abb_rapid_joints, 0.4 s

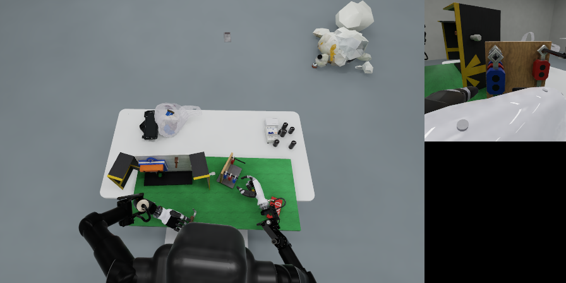R joints -3 -21 64 88 -79 -10 2, 416 -159 130, 43 90 7, 90 -43 0, 44, tips -57 107 187, -62 173 204, -63 120 151, -83 124 141, -103 129 132. L joints -46 35 5 -75 -23 -29 37, 220 81 120, -5 -97 24, -1 -24 -97, 29, tips 36 112 188, 38 178 198, 43 126 147, 64 131 139, 85 135 132. Camera 34 -18 1286, 47 1 -88, 4 -100 1
T_ROB_R: MoveAbsJ [-3.0,-20.8,63.7,87.8,-79.0,-10.1,1.8], vmax, fine, tool0;
T_ROB_R: g_MoveTo 44.3;
T_ROB_R: Set_thumb [-56.5,106.6,187.5];
T_ROB_R: Set_index [-62.1,173.4,203.7];
T_ROB_R: Set_middle [-63.1,119.7,150.6];
T_ROB_R: Set_ring [-83.2,124.5,140.8];
T_ROB_R: Set_little [-103.4,129.3,131.8];
T_ROB_L: MoveAbsJ [-46.1,34.7,4.6,-75.1,-22.6,-29.3,36.6], vmax, fine, tool0;
T_ROB_L: g_MoveTo 29.3;
T_ROB_L: Set_thumb [35.7,112.2,187.8];
T_ROB_L: Set_index [38.5,178.2,198.3];
T_ROB_L: Set_middle [43.0,126.4,146.6];
T_ROB_L: Set_ring [64.4,131.3,139.4];
T_ROB_L: Set_little [85.4,134.8,132.2];

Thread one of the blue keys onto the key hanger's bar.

T_ROB_R: MoveAbsJ [-0.5,-18.2,62.1,86.7,-80.6,-11.4,-0.2], vmax, fine, tool0;
T_ROB_R: g_MoveTo 41.8;
T_ROB_R: Set_thumb [-56.5,106.3,187.6];
T_ROB_R: Set_index [-62.1,173.5,203.7];
T_ROB_L: MoveAbsJ [-46.1,34.7,4.7,-75.1,-22.7,-29.3,36.5], vmax, fine, tool0;
T_ROB_L: g_MoveTo 0.0;
T_ROB_L: Set_index [38.5,178.0,198.3];
T_ROB_L: Set_middle [42.9,126.4,146.4];
